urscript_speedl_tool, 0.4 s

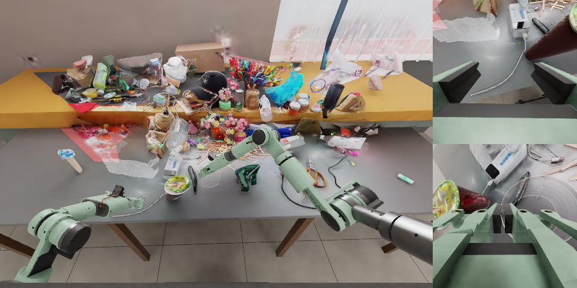R -61 678 497, -62 77 11, 62 40 67, 4. L -328 663 378, 14 77 63, 97 1 -23, 75. Base. Head 0 45. Camera 787, 0 70 71, 100 0 0

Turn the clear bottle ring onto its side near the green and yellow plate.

speedl(in_tool([0.040, -0.017, -0.073, 0.22, 0.16, 0.53]), a=5) # right
rq_move(255) # right
speedl(in_tool([0.000, 0.000, 0.000, 0.00, 0.00, 0.00]), a=5) # left
rq_move(0) # left
set_base([0.000, 0.000, 0.000])
set_head([0.00, 0.00])
